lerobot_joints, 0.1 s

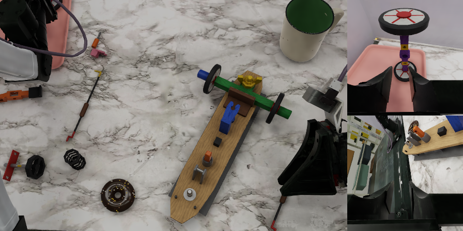R joints 0 95 43 -75 -74 -77, 145 -155 119, -14 96 -22, 64 -8 -76, 32. L joints 4 136 70 65 -9 0, 599 392 76, 97 26 -1, 26 -97 0, 33. Camera 1 -1 697, 41 6 -91, 4 -100 -5
{"right_j1.pos": -0.1, "right_j2.pos": 95.2, "right_j3.pos": 42.7, "right_j4.pos": -74.9, "right_j5.pos": -73.5, "right_j6.pos": -77.4, "right_grip.pos": 37, "left_j1.pos": 4.0, "left_j2.pos": 136.0, "left_j3.pos": 69.8, "left_j4.pos": 65.5, "left_j5.pos": -9.0, "left_j6.pos": -0.2, "left_grip.pos": 37}

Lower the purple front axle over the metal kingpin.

{"right_j1.pos": -0.1, "right_j2.pos": 95.0, "right_j3.pos": 42.7, "right_j4.pos": -74.6, "right_j5.pos": -73.1, "right_j6.pos": -77.3, "right_grip.pos": 38, "left_j1.pos": 3.7, "left_j2.pos": 137.8, "left_j3.pos": 71.2, "left_j4.pos": 66.7, "left_j5.pos": -7.8, "left_j6.pos": -0.1, "left_grip.pos": 37}
